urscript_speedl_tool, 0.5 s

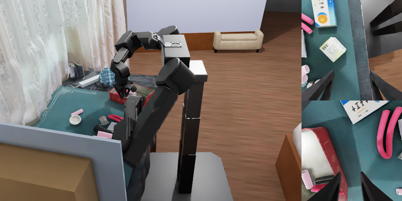R -161 929 1402, 1 100 0, -69 1 -72, 33. L -61 918 1133, 7 96 25, 95 1 -30, 61. Base. Camera 1035, 0 56 83, 100 0 0

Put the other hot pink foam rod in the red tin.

speedl(in_tool([0.072, 0.170, 0.032, -0.01, 0.00, -0.06]), a=5) # right
rq_move(169) # right
speedl(in_tool([0.000, 0.000, 0.000, 0.00, 0.00, 0.00]), a=5) # left
rq_move(98) # left
set_base([0.000, 0.000, 0.007])
